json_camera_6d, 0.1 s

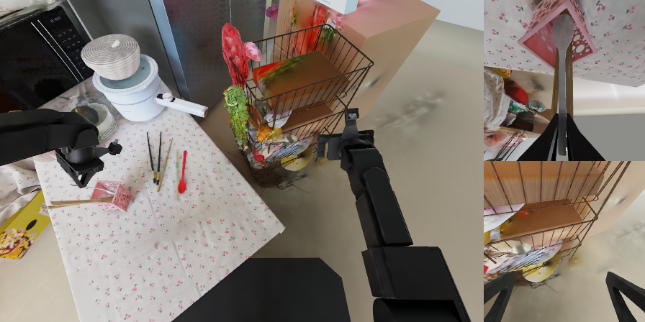R 288 -73 648, 7 -43 90, 99 -8 -12, 99. L -439 61 588, -33 80 50, 79 53 -31, 8. Base. Camera 733, 0 -50 -86
{"right": {"position": [0.288, -0.073, 0.648], "rotation": [-0.125, -0.897, -0.424, 0.990, -0.082, -0.117], "gripper": 0.099}, "left": {"position": [-0.439, 0.061, 0.588], "rotation": [0.510, -0.293, 0.809, 0.793, 0.525, -0.309], "gripper": 0.008}, "base": [0.000, 0.000, 0.000]}

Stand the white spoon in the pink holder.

{"right": {"position": [0.288, -0.073, 0.648], "rotation": [-0.125, -0.897, -0.425, 0.990, -0.082, -0.117], "gripper": 0.099}, "left": {"position": [-0.435, 0.071, 0.601], "rotation": [0.512, -0.284, 0.811, 0.792, 0.521, -0.318], "gripper": 0.022}, "base": [0.000, 0.000, -0.001]}
